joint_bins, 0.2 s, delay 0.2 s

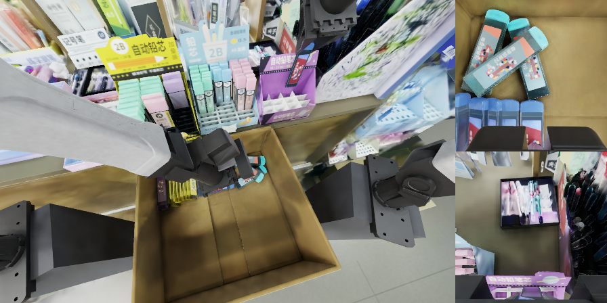R joints -32 81 73 -47 18 24, 301 -249 308, 62 3 -79, 5 -100 0, 27. L joints -6 130 70 -6 4 8, 109 -11 29, 4 -41 -91, -99 -11 1, 0. Camera -42 -28 519, 48 -7 -88, -14 -99 0

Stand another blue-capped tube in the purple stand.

128 127 124 132 128 128 58 127 128 128 128 128 128 5
